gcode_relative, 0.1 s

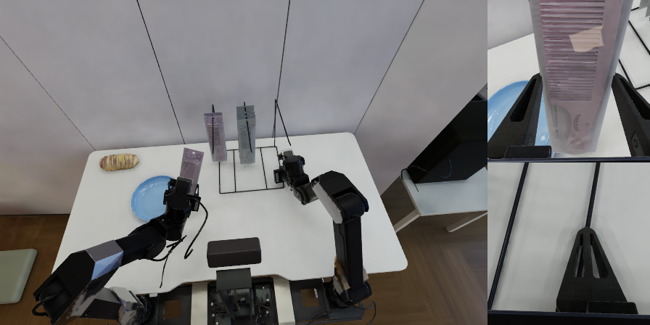R 468 -199 15, 80 16 -59, 18 -98 -2, 0. L 326 149 175, 93 -10 -35, -19 -95 -25, 60. Camera -91 -18 903, 56 -3 -83, -7 -100 -2

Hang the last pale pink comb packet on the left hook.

T1 G91 G1 X0.0 Y0.0 Z0.0 A0.0 B0.2 C0.0 S0.0
T2 G91 G1 X-3.3 Y-11.0 Z6.1 A-4.3 B-3.8 C2.1 S19.0
